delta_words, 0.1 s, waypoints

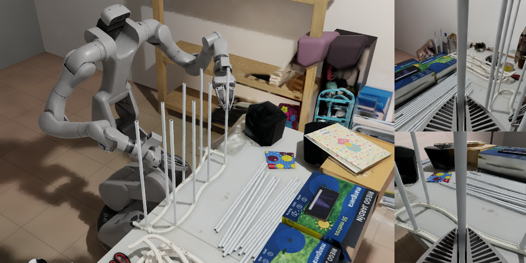R -58 1147 1412, 87 48 7, 8 -1 -100, 11. L 126 928 1541, 6 38 -92, -100 -1 -7, 11. Base. Camera 1246, 0 56 83, 100 0 0

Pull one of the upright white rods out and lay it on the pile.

R left 3 down 8 near 1 tipaway 1 tipleft 1 close 11 L right 1 up 10 tipnear 1 close 11 B500500500
